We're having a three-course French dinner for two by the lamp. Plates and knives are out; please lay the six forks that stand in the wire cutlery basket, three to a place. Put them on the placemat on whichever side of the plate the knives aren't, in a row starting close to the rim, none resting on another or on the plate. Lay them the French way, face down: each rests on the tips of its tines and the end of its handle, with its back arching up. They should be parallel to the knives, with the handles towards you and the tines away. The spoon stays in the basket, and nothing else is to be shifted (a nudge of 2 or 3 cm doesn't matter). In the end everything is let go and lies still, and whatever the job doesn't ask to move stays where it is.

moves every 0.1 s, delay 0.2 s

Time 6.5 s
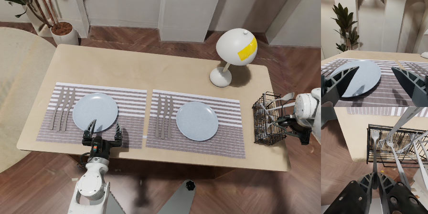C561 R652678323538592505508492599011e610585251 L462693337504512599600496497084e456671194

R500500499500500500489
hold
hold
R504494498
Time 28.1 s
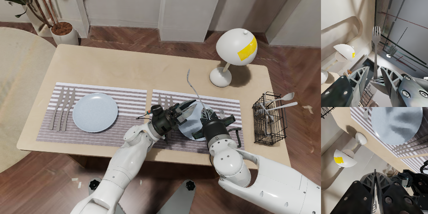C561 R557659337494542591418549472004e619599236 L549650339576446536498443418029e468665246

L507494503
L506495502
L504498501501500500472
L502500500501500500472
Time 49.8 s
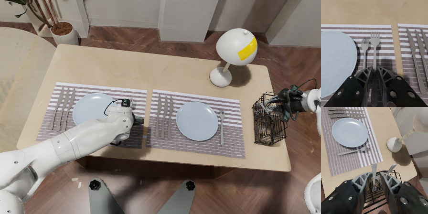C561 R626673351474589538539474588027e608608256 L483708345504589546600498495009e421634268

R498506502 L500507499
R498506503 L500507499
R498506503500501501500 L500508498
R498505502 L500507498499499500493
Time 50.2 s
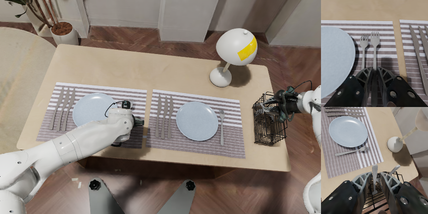C561 R625677351474589538540474588027e608609257 L483711345504589545600498494009e422635268

R498503502500500500473 L500504499499499500514
R499500502500500500473 L500501500499500500510
R499500501500500500485 L500500500500500501507
R499500501500500500488
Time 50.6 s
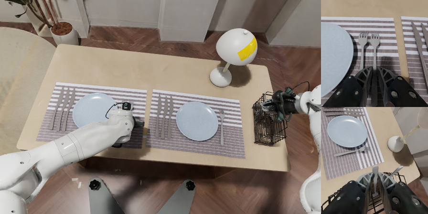C561 R625678352473588538541474588013e607609258 L483713345504590544600498495018e422636268

R499499501500500500488
R500499501500500500488
hold
hold
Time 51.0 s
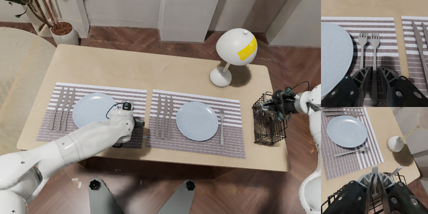C561 R625678352473589538541474588013e607609258 L484713345503590544600499495018e423636268

hold
hold
R496493500 L499495499500500500510
R493486501 L499489498500500500510
R491475502 L501483498500500499506
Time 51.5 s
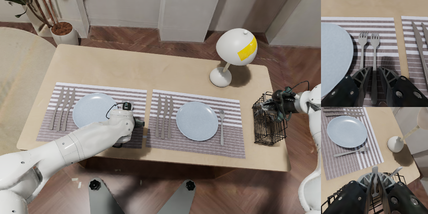C561 R624677352473589538541475588013e607609257 L483712344503590544600499495022e422635268

R491468501 L503479498
R493464501 L505477498499498497500
R495463502 L508476498498497496500
R495463502 L511476500498496494500
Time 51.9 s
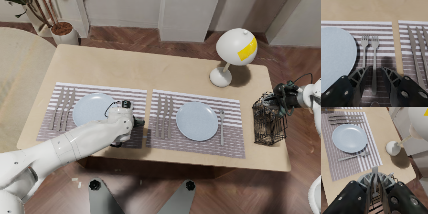C561 R620664353473589538540475588013e609604255 L485704342504590543600497497028e421633269

R495463502 L515477501497494492500
R495463502 L518479502496493490500
R495462502 L520479504496493490500
R493462502 L519481505495492490500
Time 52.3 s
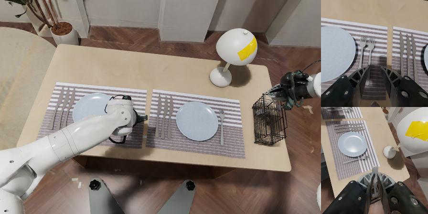C561 R618649353473589538540475588013e609598255 L491696342511592537599485506028e422632270

R494463502 L521482505495492489500
R495467494502497499490 L520483505495491490500
R496472484503495497490 L520483504495491490500
R498482473505490495490 L522483504495492489500
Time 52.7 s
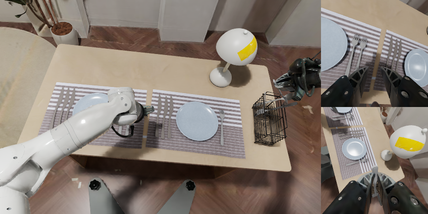C561 R615636353473588538538474588013e610595253 L498690342519593532595474518028e425631272

R495489468506485493490 L521485505495492490500
R496498466506484492490 L521485505495492490500
R494502466507483492490 L522485505495492489500
R495510467507483492490 L521485505495491489500
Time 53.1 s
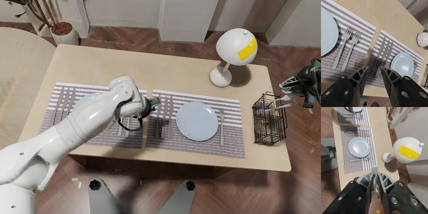C561 R614631341474588540519464591013e617595240 L507683343530592527587463531028e430631274

R495515468507483492490 L522485504495491490500e508495506
R494521471506483492490 L522486504495492490500e508494506
R494525473506484492490 L521486505495492490500
R494530477506484492490 L522487505495492489500
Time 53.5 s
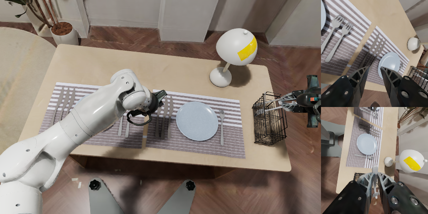C561 R611636328475587543491454588013e622598225 L516677344540588524576453544028e434631276

R494533480505483492490 L523486505495492489500
R493535484505483492490 L522488504494492490500
R494536487505484492490 L521488504494492489500
R494537490505484492490 L521488504495492489500
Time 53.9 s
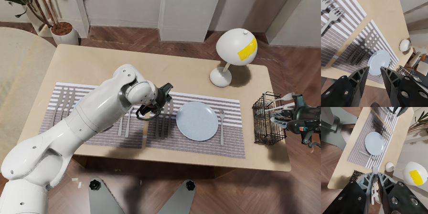C561 R608648321475586545463449578013e624601215 L525672346550584522563447557028e438631277

R493537493505484493490 L520489503495491489500
R494538495505484493490 L520489502494492489500
R495538496505483492490 L519490503494492490500e516513497
R494538497505483492490 L518490504494492490500e517515496
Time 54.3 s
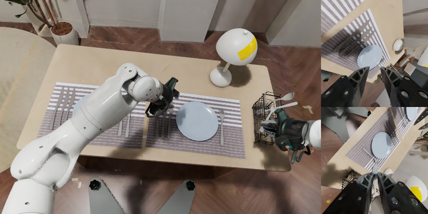C561 R606662320474585547440448561013e624602211 L534667346560577522548444568028e443633277

R493537500505484493490 L518491501494492488500
R493536501505484493490 L515492502494491489500
R496535501505484492490 L516492501494492489500
R496533502505484492490 L515491501494492489500
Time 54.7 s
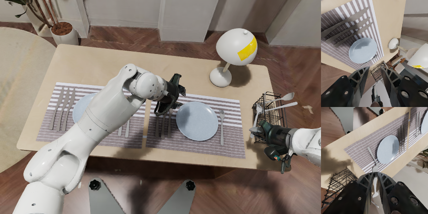C561 R604676321473583548421452538013e624602213 L541663348567570524531444577028e448638276

R496532503505484493490 L513492502494492489500e516517491
R496529503505485493490 L513493502495492489500e518519489
R498527502504486493490 L513493500494492488500
R497524503503490496490 L510494501494492489500
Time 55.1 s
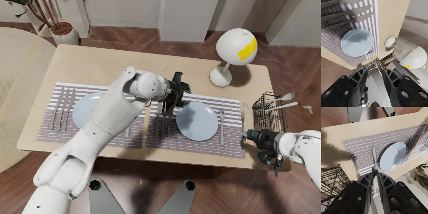C561 R602689323471583549408462511013e623604219 L547658348575560527511448585028e452643272

R498523503501495498490 L509494501494492489500
R499521502 L509495501494492489500e516516487
R499518502 L508496500494492490500e518516486
R499516502 L508496500494493490500
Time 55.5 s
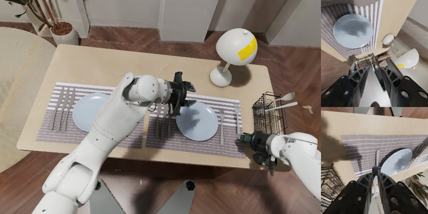C561 R601696325470582548407464503013e623605224 L550656349579552531496454589028e456648269

R498515502 L507496501495493491500
R499514501 L506497501497495494500
R499512501 L506497500498498496500
R500508500 L503498500
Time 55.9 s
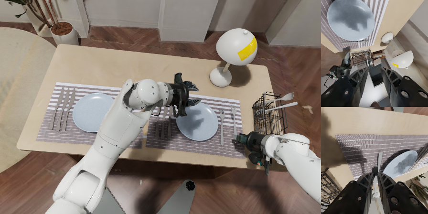C561 R600702326470583548407465503013e622607227 L554654349582545535483461591028e461652265

R499506500 L502499501e509502497
R499507501 L503499501e510502497
R499507500 L504498500499499498500
R500507500 L503499501
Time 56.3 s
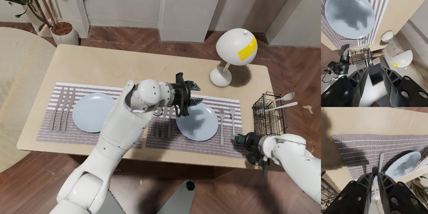C561 R600705326470583548407465503013e621608229 L555652349583544535482462591028e463652264

R500508501 L503499501
R499506500 L502499501
R500503499
hold
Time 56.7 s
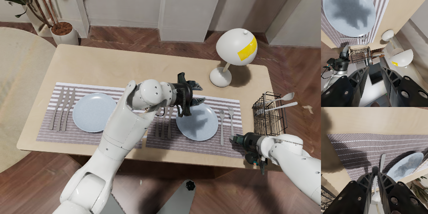C561 R600707327470583548407465503013e621609231 L556652349583544535481463591028e465652264

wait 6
R500504500
R500507500
R500508499
R500507499
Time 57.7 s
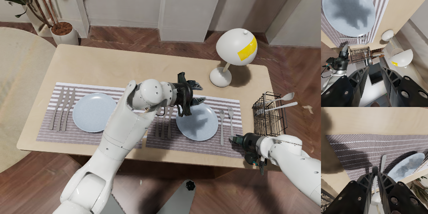C561 R600709327470583548407464504013e621609231 L556652349583544535481463591028e465652264

R500507499
R501505499
R501504499
R501504500
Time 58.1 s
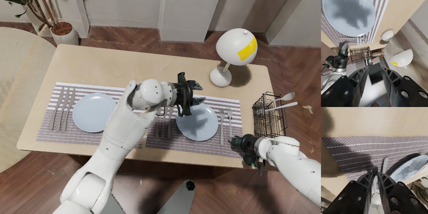C561 R600711326470583548407464504013e620610232 L556652349583544535481463591028e465652264

R500503499500500500514
R500502499500500499510
R500501500500500499507
hold
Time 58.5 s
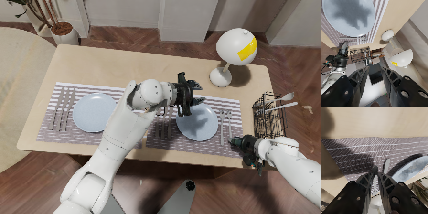C561 R600712327471583548407465504022e620610233 L556652349583544535481463591028e465652264

hold
hold
R501493498500500500506
R502485496500500500506
R504479497501501501500
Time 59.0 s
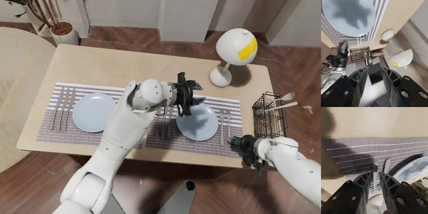C561 R600712326471583548407465504024e621610232 L556652349583544535481463591028e465652264

R504478498
R504481499501507504500
R504482502502512508500
R505484503502514510500
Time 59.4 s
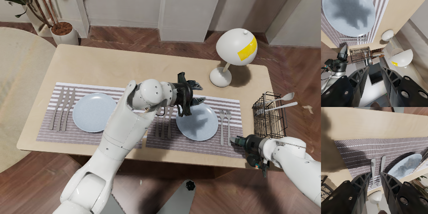C561 R601704325471582550408462508027e622607227 L556652349583544535481463591028e465652264

R507485505502515510500
R507487506502516510500
R507487507502516511500
R506488507502516511500
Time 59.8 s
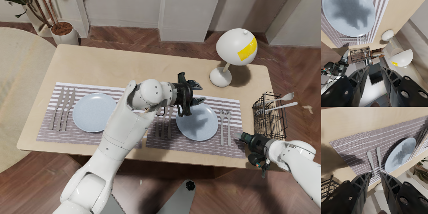C561 R604697327471574560421446528027e623606222 L556652349583544535481463591028e465652264

R507488508502516511500
R506488508502516511500
R507488509502516510500
R506489508502516511500
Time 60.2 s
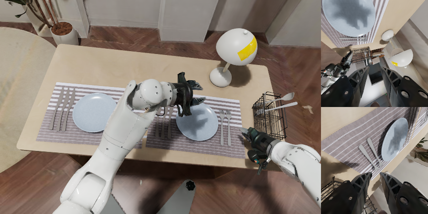C561 R606693330474568568437435542027e623605220 L556652349583544535481463591028e465652264

R506489509502516511500
R507489509502515511500
R506488509502515511500
R507488509502516511500
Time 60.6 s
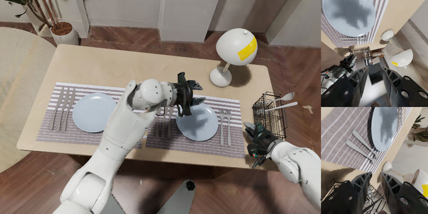C561 R609688334481562576460424552027e623605219 L556652349583544535481463591028e465652264

R505488509502516511500
R506489509502516510500
R505489509502516511500
R504488510502515511500
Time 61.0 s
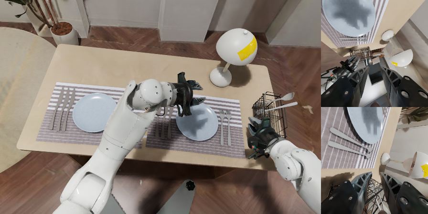C561 R612684338491557581486418556027e623605218 L556652349583544535481463591028e465652264

R504487511502515511500
R504486512503515511500
R503487512503515511500
R503488511503516511500
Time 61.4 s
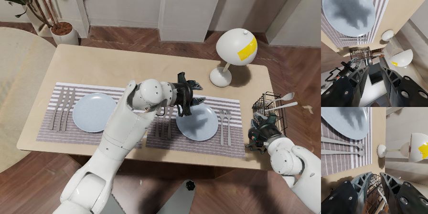C561 R616679342503554584516417553027e623605220 L556652349583544535481463591028e465652264

R503487512503515511500
R504487512502515511500
R505487512502516511500
R504487513503515511500
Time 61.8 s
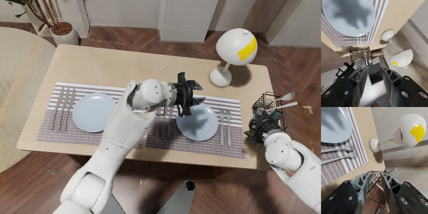C561 R618676346513553584538419545027e623606222 L556652349583544535481463591028e465652264

R504488513503515510500
R506488513503516510500
R506488513503516511500
R507490513503516511500e496510512
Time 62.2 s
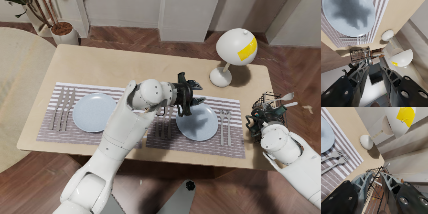C561 R621671351526553581562427528027e622607227 L556652349583544535481463591028e465652264

R507491514503516511500e495512513
R506495512502516511500
R506496511502516511500
R506497511503516511500
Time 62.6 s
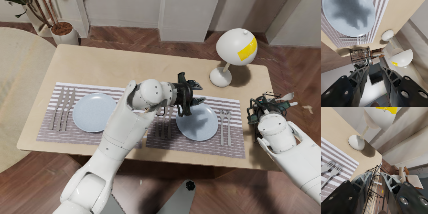C561 R624669355535555576576436511027e620610233 L556652349583544535481463591028e465652264

R506498509503515510500
R503499506501509506500
R503500505501506504500
R505501506501508505500
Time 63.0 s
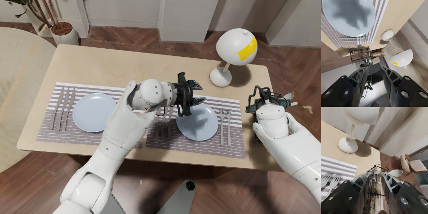C561 R626669358542558570585447492027e618613239 L556652349583544535481463591028e465652264

R503500505501507505500
R503500505501503502500
R504502505
R503502503
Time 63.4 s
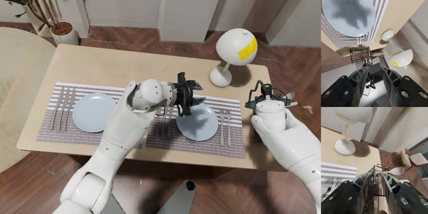C561 R627669360544559567586452486027e616614241 L556652349583544535481463591028e465652264

hold
hold
hold
R503503505500502501500
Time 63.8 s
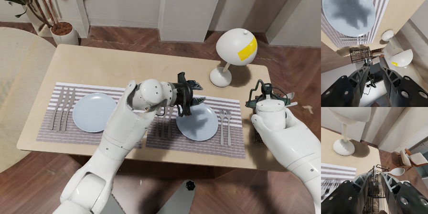C561 R628670361545559567586452485027e616615242 L556652349583544535481463591028e465652264

R504505507
R503505507
R504503506501501500500
R503503506
R503504506501502500500
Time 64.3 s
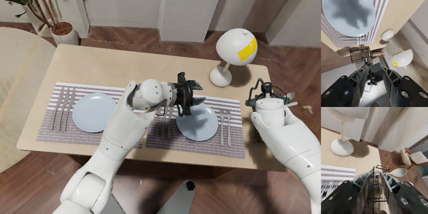C561 R629672363545559567586452484027e614616244 L556652349583544535481463591028e465652264

R503504505
R503504504
R502502503500501501473
R501500501500501501473
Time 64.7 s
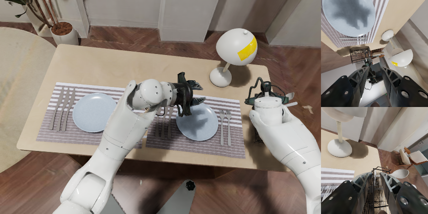C561 R630673365546559566586453482021e613617246 L556652349583544535481463591028e465652264

R500499501500500500485
hold
hold
hold
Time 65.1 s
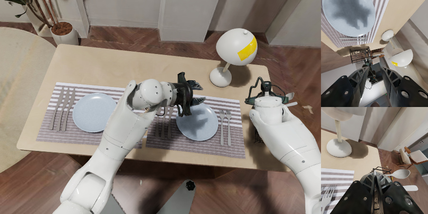C561 R630674365546559566586453482004e613617247 L556652349583544535481463591028e465652264

R497492501 L503502501
R493485501 L506503502
R490473502 L507504503
R490466502 L507503503
R492462503 L506503502
R492462503 L507503502
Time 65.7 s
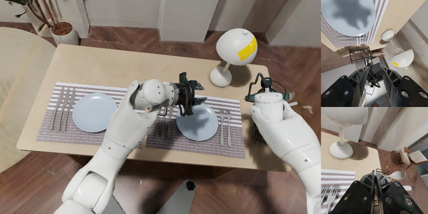C561 R627663366546560566586452482004e613614247 L559653351583544535480463591028e467651264

R493461502 L506503502
R492461502 L506503502
R493461502 L505503502
R492462502 L505503502
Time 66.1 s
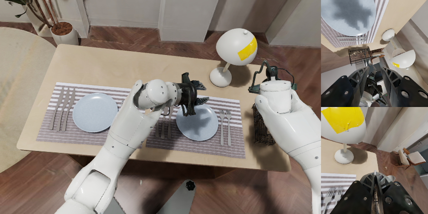C561 R624649366547560565586452482004e614611248 L561655352583544535480463591028e468650265

R483467500502498503497 L505502502
R474474497503496505497 L505502502
R470486493505495506497e507490490 L505502502
R468495491506494508497e509491486 L505502501
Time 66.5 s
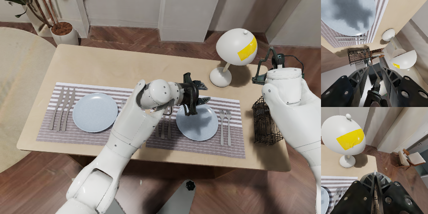C561 R618638366543560568588456483004e614608247 L562656352583544535481463591028e469650265

R468504489504493508497 L504502501
R467506489505493509497 L504502501
R468509489505493509497 L502501501
R469511489504492509497
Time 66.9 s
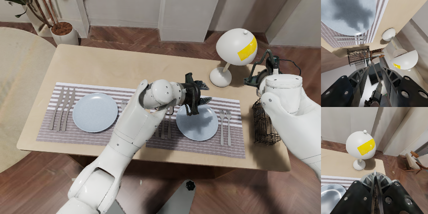C561 R602638363527558577595470489004e617607241 L564657353583544535481463591028e471649266

R471511489504492509497
R473510489505493508497
R476510490505494508497
R477511491504493509497
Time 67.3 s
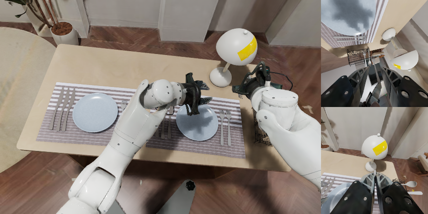C561 R591641360513554583598482497004e619607236 L564656353583544535481463591028e471649266

R480509492504493509497
R482509492505493508497
R483508492505493508497
R485508492504493509497
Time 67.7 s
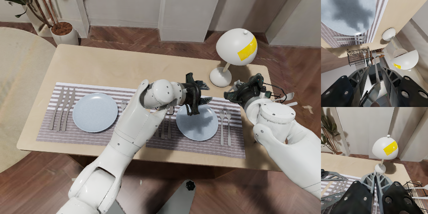C561 R582644357497548588600494506004e621608231 L564656353583544535481463591028e471649266

R487506494504494509497
R489506495504494508497
R489505495504494507497
R493505496503495506497
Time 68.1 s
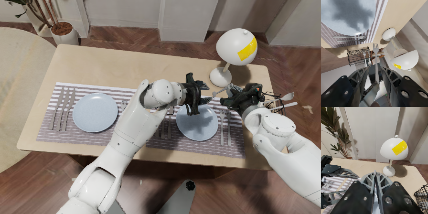C561 R575646355482540590598507516004e622608227 L564656353583544535481463591028e471649266

R496504497502497504497
R498503498
R495502497
R494501497
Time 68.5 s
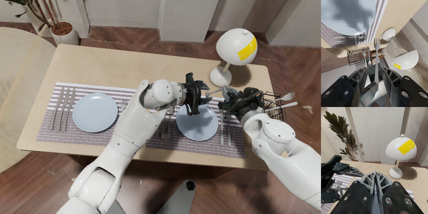C561 R573647354476536590597512521004e622608226 L564656353583544535481463591028e471649266

R493501498
R493501498
R494501498
R497501499
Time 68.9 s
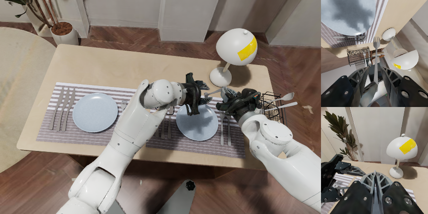C561 R571648354476536590597512521004e622608226 L564656353583544535481463591028e471649266

hold
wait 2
L505501503
L509503505
L510502504
